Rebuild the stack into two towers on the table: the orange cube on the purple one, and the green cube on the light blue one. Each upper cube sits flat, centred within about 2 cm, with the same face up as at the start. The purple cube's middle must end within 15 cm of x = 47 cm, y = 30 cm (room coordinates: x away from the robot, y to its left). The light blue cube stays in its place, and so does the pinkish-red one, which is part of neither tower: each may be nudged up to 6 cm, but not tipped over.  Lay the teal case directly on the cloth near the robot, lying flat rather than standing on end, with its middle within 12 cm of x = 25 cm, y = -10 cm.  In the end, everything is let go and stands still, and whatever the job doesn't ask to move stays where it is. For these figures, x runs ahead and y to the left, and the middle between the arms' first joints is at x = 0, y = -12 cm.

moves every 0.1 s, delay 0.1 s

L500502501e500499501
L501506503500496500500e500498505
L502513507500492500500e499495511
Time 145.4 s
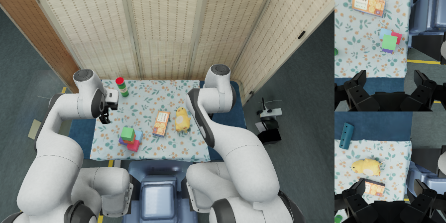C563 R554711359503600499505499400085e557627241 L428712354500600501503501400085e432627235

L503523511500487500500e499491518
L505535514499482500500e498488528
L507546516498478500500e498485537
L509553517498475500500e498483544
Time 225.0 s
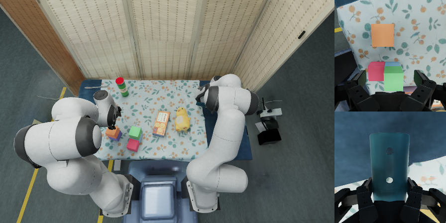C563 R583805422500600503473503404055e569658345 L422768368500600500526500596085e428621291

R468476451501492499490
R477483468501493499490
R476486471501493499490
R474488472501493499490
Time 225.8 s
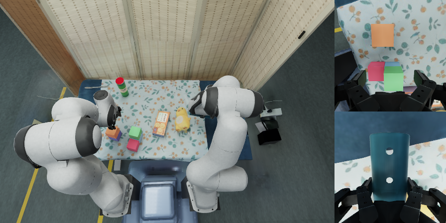C563 R569797399499600502481502402055e563643334 L422768368500600500526500596085e428621291

R465492471502495499490
R471493478501496499490
R469494478501495499490
R468494478502495499490
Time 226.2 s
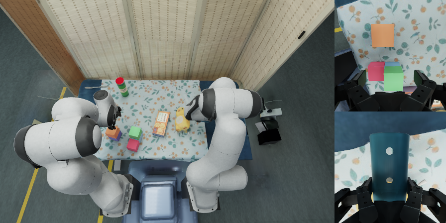C563 R560797391499600502483502401055e559640331 L422768368500600500526500596085e428621291

R465496475502495499490
R472496480502496499490
R470497479501495500490
R469498479502495500490
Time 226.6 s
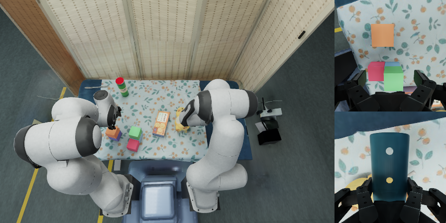C563 R551797383499600503486502401055e554638330 L422768368500600500526500596085e428621291

R464499477502495500490
R469499482502496500490
R466500481501495500490
R465501481501495500490
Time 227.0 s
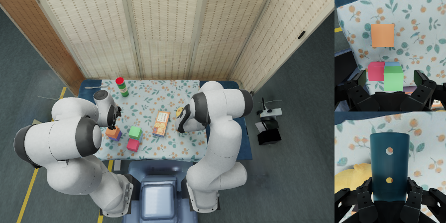C563 R543798376499600503489502401055e550637329 L422768368500600500526500596085e428621291

R461502479501495500490
R468501484502496500490
R467504483502497500490
R466506482502497500490
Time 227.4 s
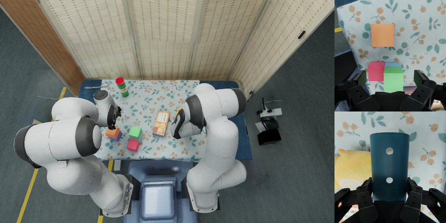C563 R533800369499600502492502400055e544637328 L422768368500600500526500596085e428621291

R463509480
R470509485
R468513484500498500490
R466517484
